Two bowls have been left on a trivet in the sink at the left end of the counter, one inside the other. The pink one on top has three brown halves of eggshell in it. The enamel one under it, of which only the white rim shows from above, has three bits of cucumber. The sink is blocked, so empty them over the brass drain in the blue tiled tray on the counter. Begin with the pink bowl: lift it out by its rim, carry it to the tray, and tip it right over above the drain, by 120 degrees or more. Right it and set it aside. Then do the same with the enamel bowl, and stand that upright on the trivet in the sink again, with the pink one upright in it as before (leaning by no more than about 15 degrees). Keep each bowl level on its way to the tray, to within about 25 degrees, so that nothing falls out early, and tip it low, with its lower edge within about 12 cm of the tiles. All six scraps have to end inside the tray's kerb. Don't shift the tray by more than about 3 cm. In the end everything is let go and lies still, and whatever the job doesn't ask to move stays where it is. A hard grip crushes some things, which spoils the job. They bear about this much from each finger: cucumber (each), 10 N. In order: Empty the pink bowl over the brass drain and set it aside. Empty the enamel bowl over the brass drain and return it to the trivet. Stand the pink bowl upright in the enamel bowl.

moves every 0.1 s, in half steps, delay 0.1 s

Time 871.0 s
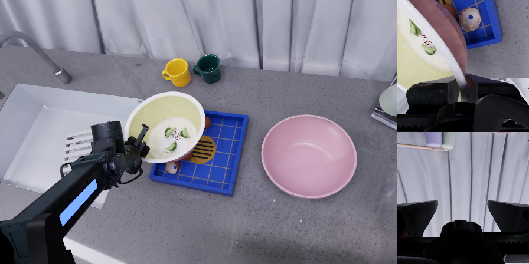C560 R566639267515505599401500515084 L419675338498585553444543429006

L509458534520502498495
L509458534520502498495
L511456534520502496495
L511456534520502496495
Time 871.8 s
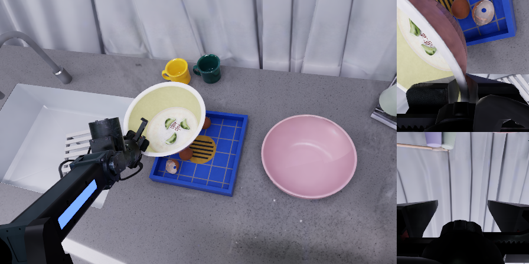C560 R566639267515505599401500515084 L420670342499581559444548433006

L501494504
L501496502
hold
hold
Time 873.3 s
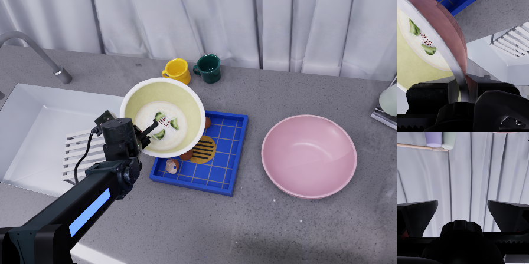C560 R566639267515505599401500515084 L417661347472563572417522449006

L468428516513510575495
L481438509508508571495
L490444505505508568495
L506450502502508561495
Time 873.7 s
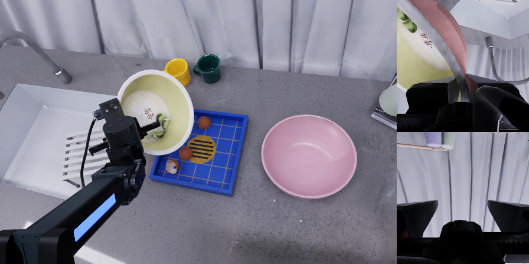C560 R566639267515505599401500515084 L416650350459543581409488460006

L520454502502508557495
L529458500501508552495
L532460499500508550495
L532466497500506548495
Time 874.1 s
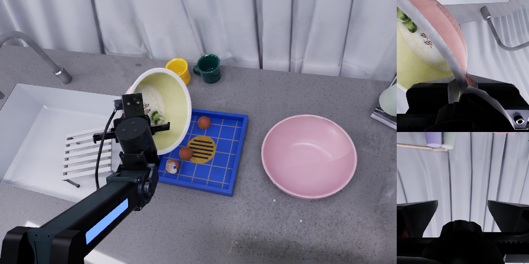C560 R566639267515505599401500515084 L424643351457528586414458471006

L531470495498504548495
L535472494498504549495
L540476493498504549495
L544480492497504551495
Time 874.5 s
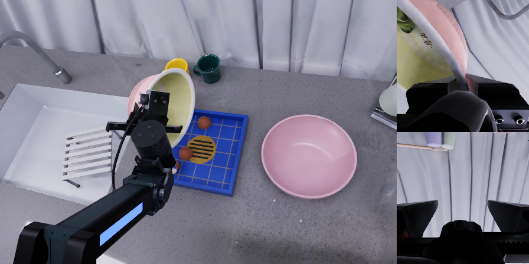C560 R566639267515505599401500515084 L434639351460517590427435480006

L545482490497504551495
L545484490495502553495
L545486489495502553495
L550492488494502555495
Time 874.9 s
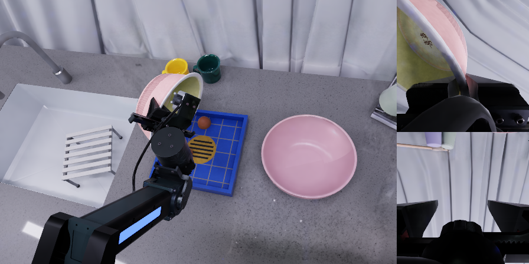C560 R566639267515505599401500515084 L446637351464507593449415487006

L554496487495504557495
L555506485492504560495
L555512485491504564495
L551520484490502568495
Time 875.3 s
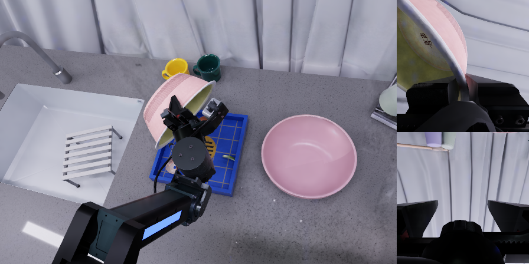C560 R566639267515505599401500515084 L459637349471498596479402492006

L547526483489502570495
L541530483490500568495
L541534483492502569495
L529530486492500556495
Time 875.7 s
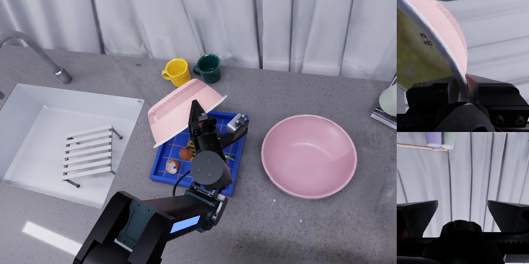C560 R566639267515505599401500515084 L469643347478492597518402496006

L520524489493500544495
L504516493496498526495
L497514495497498516495
L495514496495496509495
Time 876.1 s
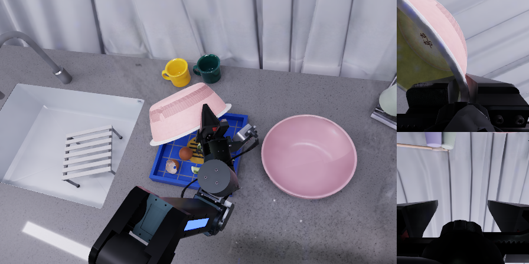C560 R566639267515505599401500515084 L473645345482489598537407496006

L495514496495496509495
L495514496495496509495
L492514498495496509495
L492512498496498505495
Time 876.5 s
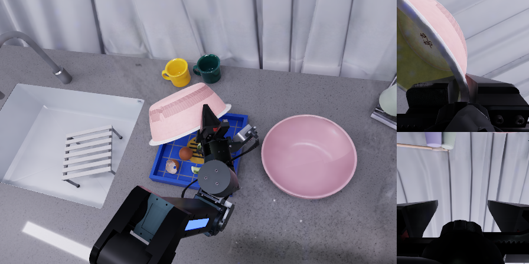C560 R566639267515505599401500515084 L473646345482489598539408497006

L494508498
L496504499
hold
hold
